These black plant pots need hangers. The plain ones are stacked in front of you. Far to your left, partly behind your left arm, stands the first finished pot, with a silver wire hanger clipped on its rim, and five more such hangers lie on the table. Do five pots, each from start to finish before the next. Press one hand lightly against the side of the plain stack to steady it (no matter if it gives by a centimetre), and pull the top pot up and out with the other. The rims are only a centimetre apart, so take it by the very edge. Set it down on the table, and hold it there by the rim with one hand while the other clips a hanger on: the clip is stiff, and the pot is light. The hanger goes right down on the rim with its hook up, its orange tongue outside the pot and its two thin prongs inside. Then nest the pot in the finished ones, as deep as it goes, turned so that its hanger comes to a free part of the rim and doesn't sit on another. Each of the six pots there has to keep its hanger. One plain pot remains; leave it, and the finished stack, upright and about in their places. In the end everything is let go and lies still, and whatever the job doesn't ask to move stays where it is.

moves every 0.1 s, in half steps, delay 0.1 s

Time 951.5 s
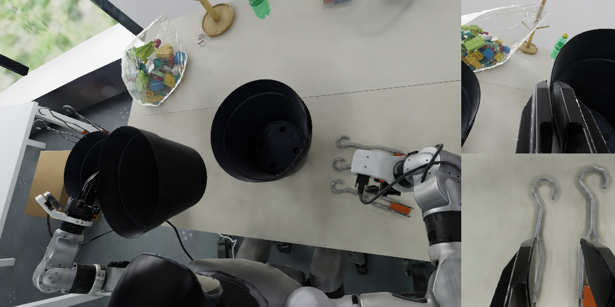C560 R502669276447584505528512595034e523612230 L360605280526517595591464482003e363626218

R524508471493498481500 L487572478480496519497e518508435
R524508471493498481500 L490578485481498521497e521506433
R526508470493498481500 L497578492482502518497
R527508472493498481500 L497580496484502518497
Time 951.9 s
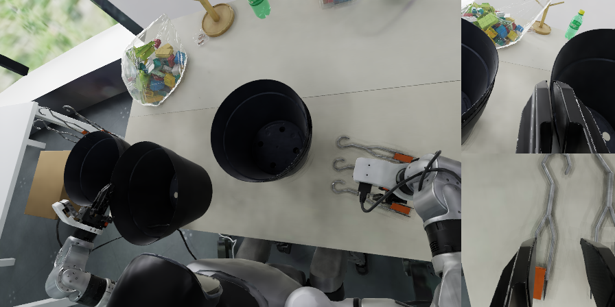C560 R506670271456590501528512595034e524609228 L358617276521529593595471487003e366629208

R519508479496498486500 L499560496486502514497
R516512484496500488500 L499554496487500512497
R514514484497500490500 L499550496491500507497
R514516484497500490500 L497550496491500505497
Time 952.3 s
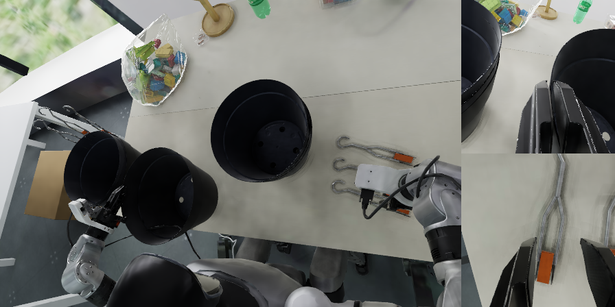C560 R509671268463593499528512595034e524608226 L357626276520535592596477488003e369632205

R514516484497500490500 L499542496493502505497
R512516484497500492500 L499536496493500507497
R512514486497500494500 L499532494493500505497
R512512486497500494500 L499528494493500505497
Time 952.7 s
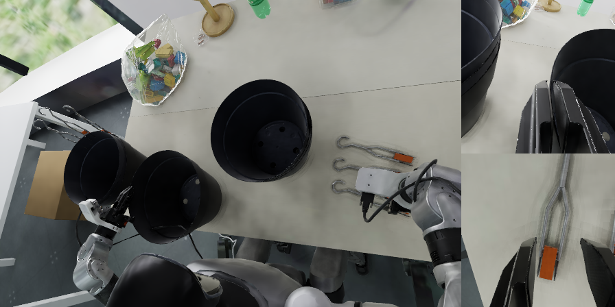C560 R511672266467594498528511595034e524608225 L357632276519536591597478488003e371635203

R511510489497500494500 L499526494492500503497
R511510489495500495500 L497526492492500503497
R508512487495500495500 L499526494492500503497
R509510489 L499520492494500503497
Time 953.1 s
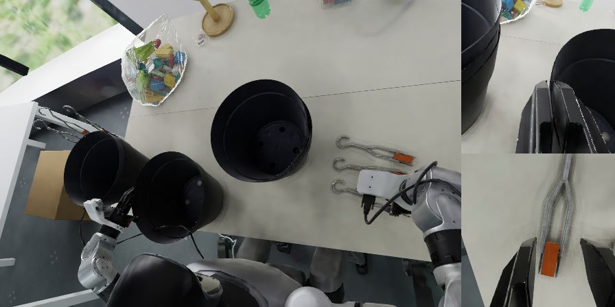C560 R512673266469595498528511595034e524608225 L357635277519538591597479488003e372636203

R505508491 L497514492494498503497
R505506493 L499510494494498503497
R505506493 L499510494494498503497
R505506493 L499510492494500501497
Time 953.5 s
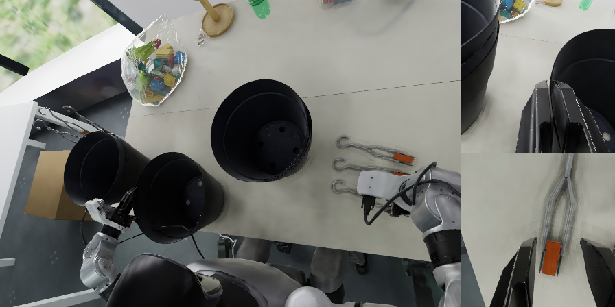C560 R512674265470595497527511595034e524608225 L358636277519537591597480488003e372636202

R503504496 L497510492494500501497
R501502496 L497510492494498501497
R502502498 L499510494
L499508496
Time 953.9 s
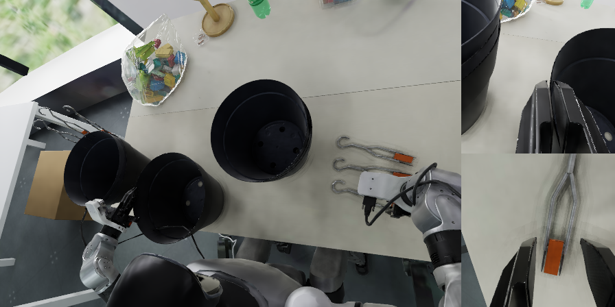C560 R512674264471596497528512595034e524608225 L357636276518538591597481488003e372636202

L501506496
L501506496
L502504498
L502504498
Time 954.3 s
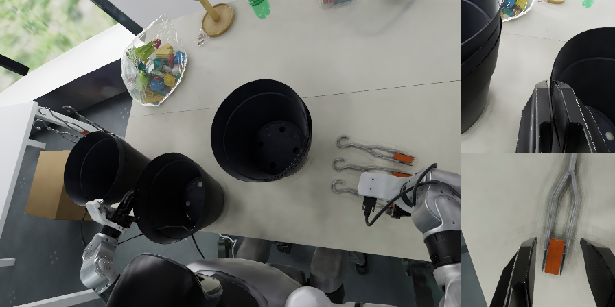C560 R512674264471596496528512595034e524608225 L357637276518539590598481489003e372635201

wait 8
R498510500
R496518501
R498524500500498502500
R500526502
R502522502
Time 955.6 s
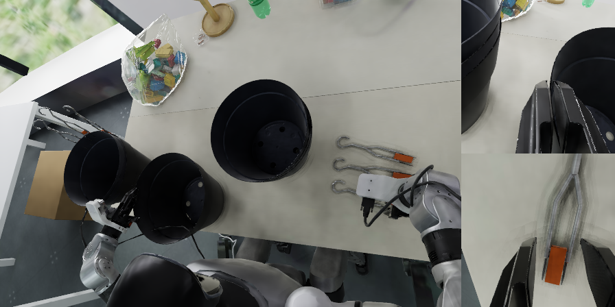C560 R511677264470595496527513596034e524609226 L357637276518539590598481489003e372635201

R502516502
R504508501
R502504502
R502504500500502498467
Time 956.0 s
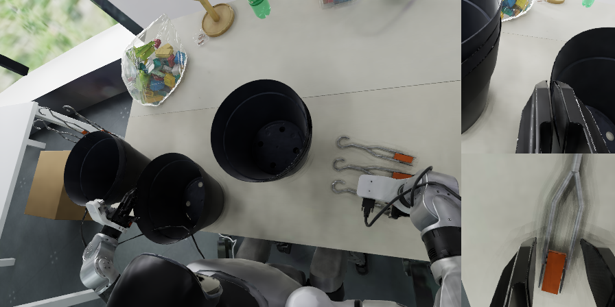C560 R512680264470595496526512596034e524610226 L357637276518539590598481489003e372635201

R502504500500502498467
R502502498498500500477
R502502498498500500477
R502502498498500500477
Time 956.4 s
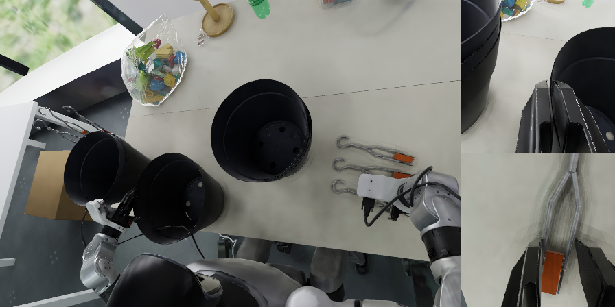C560 R512680265470595497526511596024e524610226 L357637276518539590598481489003e372635201

R500484498498500502490
R496468501499498506490
R483454508501492520490
R468446520505488536490
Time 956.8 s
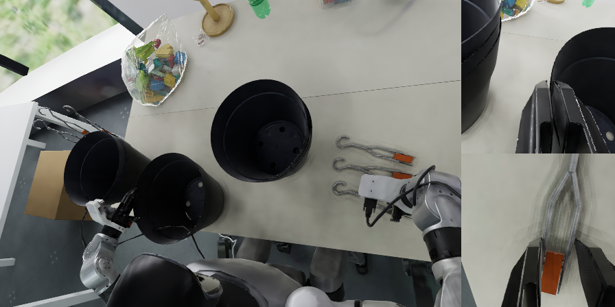C560 R512678263469595494526514596024e524610226 L357637276518539590598481489003e372635201

R459452524506486544490
R455460522508486547490
R450468517508488547490
R447470511508490547490
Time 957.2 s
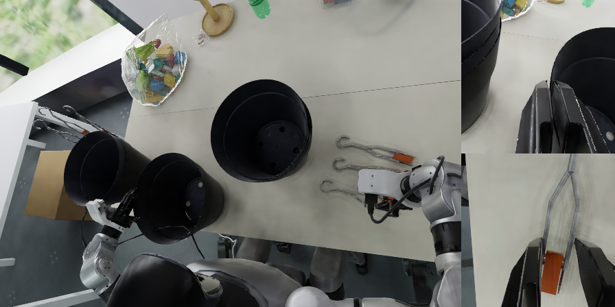C560 R505672265448585491514519597024e524612228 L357637276518539590598481489003e372635201

R438468506510490547490
R434466501513492549490
R424464492515494549490
R418462487516496548490
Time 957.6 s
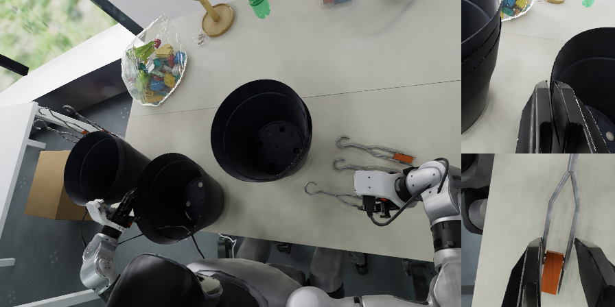C560 R495669264428569490505519598024e524615228 L357637276518539590598481489003e372635201

R439468494515498534490
R441466494516500530490
R436464488516500532490
R440466486514500530490
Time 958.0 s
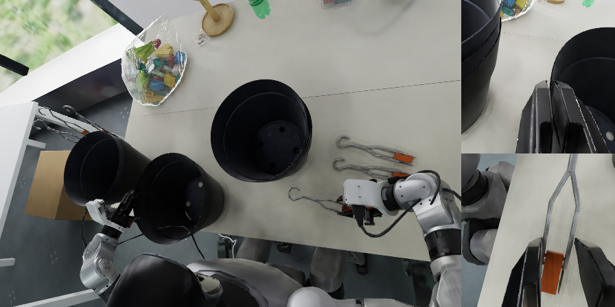C560 R484666261416554493501514599024e524616226 L357637276518539590598481489003e372635201

R436464488516500532490
R432460487517502534490
R434462487514502530490
R432458487514502532490
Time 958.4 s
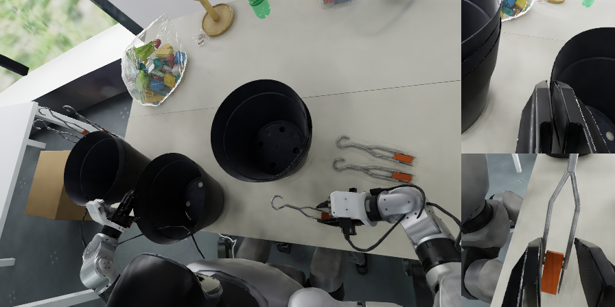C560 R473662258408539496499508600024e524617224 L357637276518539590598481489003e372635201

R427458485514502532490
R433462485514502530490
R429458485512502531490
R428454489512502533490
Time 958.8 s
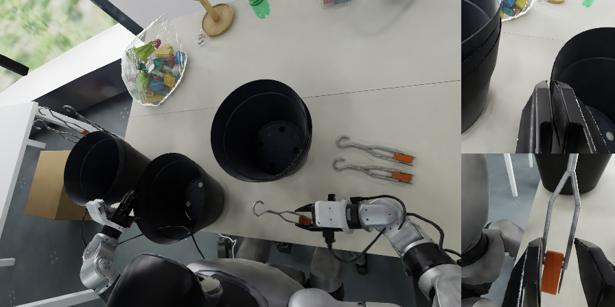C560 R461657256403523501501501600024e524620223 L357637276518539590598481489003e372635201

R430456489510500533490e494538499
R432454493510502533490e490544501
R430448501512504533490
R436448502514504528490
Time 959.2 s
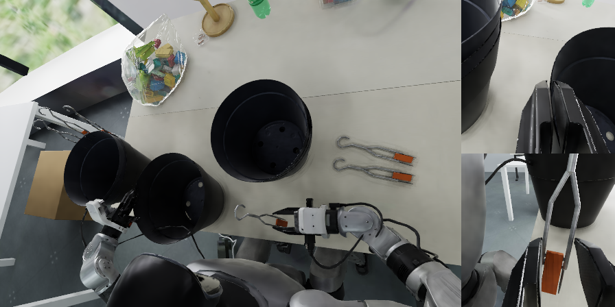C560 R449651255400505503503497600024e523626224 L357637276518539590598481489003e372635201

R426442504512504533490
R416432507511504539490
R407418510514504545490
R411416514514506545490
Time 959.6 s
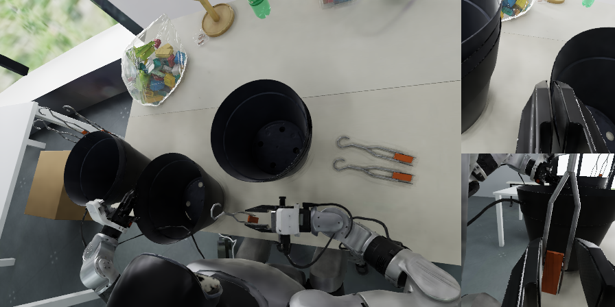C560 R435641257401484506508492599024e517636228 L357637276518539590598481489003e372635201

R416414517516508542490e422570539
R418412519516508542490e408564538
R436428521514510532490
R451442515513508524490
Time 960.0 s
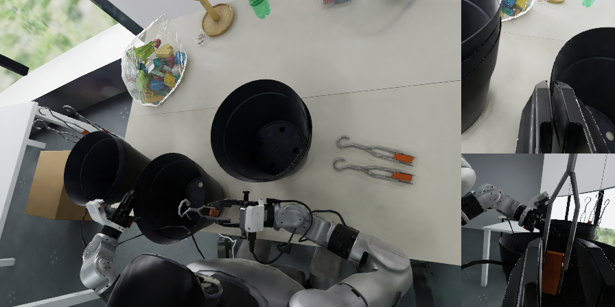C560 R419627260409459508514488598024e504648235 L357637276518539590598481489003e372635201

R477466507510504515490
R492478499505500509490
R502486498 L504500499
R501486496 L506500499
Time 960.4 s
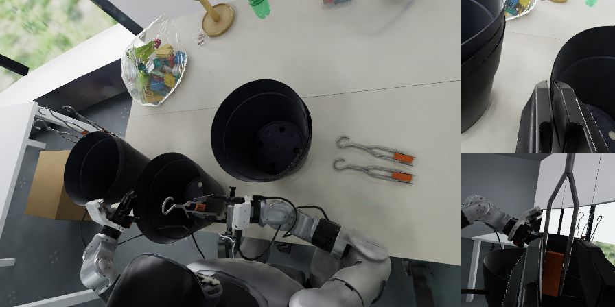C560 R415623262412453509518485597024e498651238 L356637276516539590598482490003e372635201

R501486496 L506500499
R499486496 L506500501
R499486496 L504500501
R501488496 L504500501
R501490496 L506500501
R501492496 L506500501
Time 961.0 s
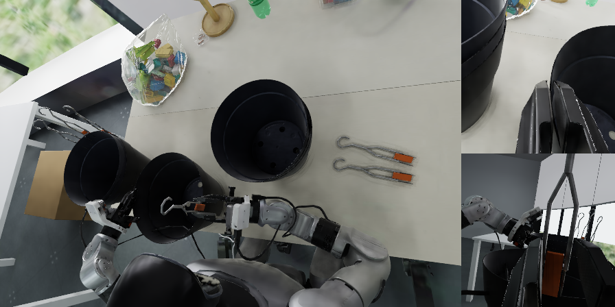C560 R415622262413452509518485597024e497651238 L356637276517540590598482490003e372635201

hold
hold
hold
R500504498500498502490
R497508496503496506490
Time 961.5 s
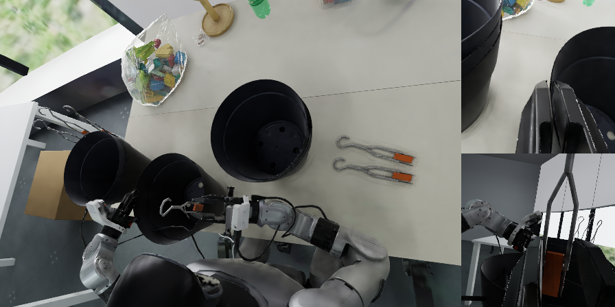C560 R415621261413451508518484597024e497651238 L357637276518539590598481489003e372635201

R496516501
R496526503
R500528500
R502528498
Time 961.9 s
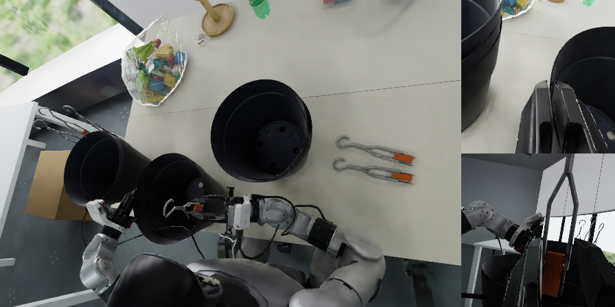C560 R415623261415448506517484597024e495652237 L357637276518539590598481489003e372635201

R502528498
R500530498
R496536501
R494538501
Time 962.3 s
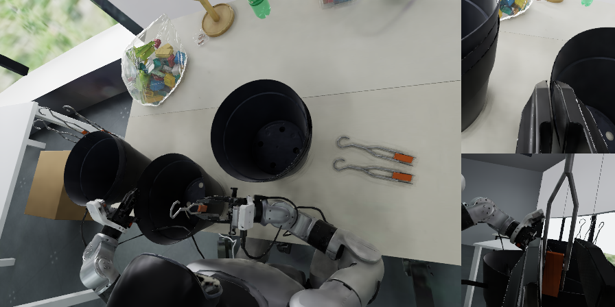C560 R415625261416446506518483597024e494653236 L358637276519539590597481488003e372635201

R492538503497502494490 L496502501
R496530501 L496502501
R494530501497500494490 L496502501
R492534501495500493490 L496502501
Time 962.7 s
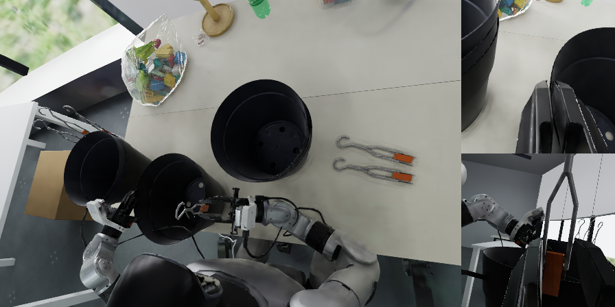C560 R415628261417445506519483597024e493654235 L358637276519539590597481488003e372635201

R488538502495500491490 L496502501
R486542504495500491490 L496502499
R486542504494500489490 L496502499
R488538502494500489490 L496502501
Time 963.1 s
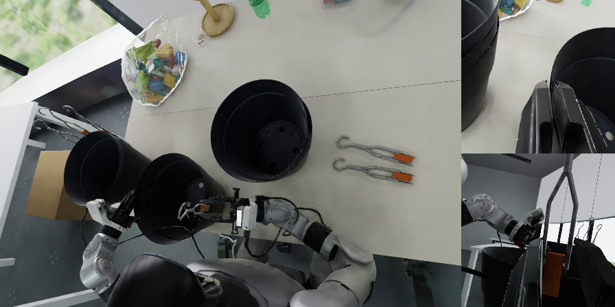C560 R415629261418444506519482597024e491655235 L358637276519539590597481488003e372635201

R492524499495498491490 L496502501
R492524499495498491490 L496502501
R492524499495498491490 L496502499
R492524499495498491490 L496502499
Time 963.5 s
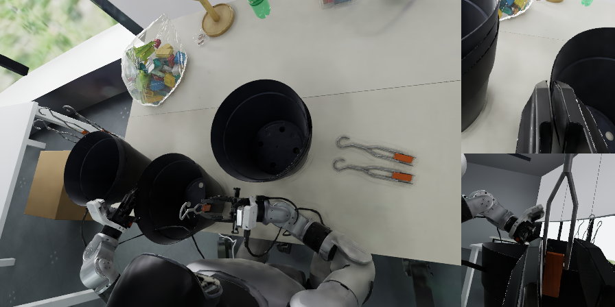C560 R415630262418444506519482597024e491655234 L358637276518539590597481488003e372635201

R492522499495498491490 L496502501
R492520501495500493490 L496502501
R492518499495500493490 L496502501
R494520501495500493490 L496502499
R494520499497498492490 L496502499
R492520499497498492490
R492518499495498493490 L496502501
R494520499495498493490 L496502501
R494520499495498493490 L496502499
R492520501495498493490 L496502499
R492518499495498493490 L496502499
R498504498493498491490 L496502501
R502488498491498491490 L496502501
R502490498491498491514 L496502499
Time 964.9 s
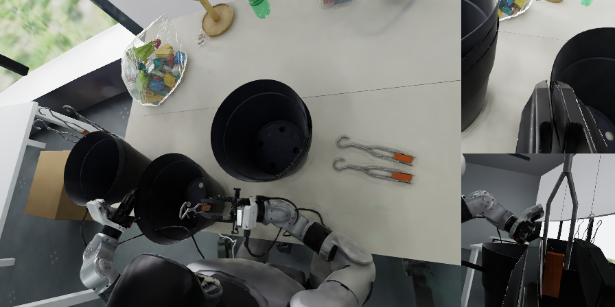C560 R415630262417445507519484597024e491655234 L358637276519539590597481488003e372635201

R500492498496498497512 L496502499
R500494498500498500510 L496502499
R504484497503498508500 L494502499
R504484497503498508500 L494502499
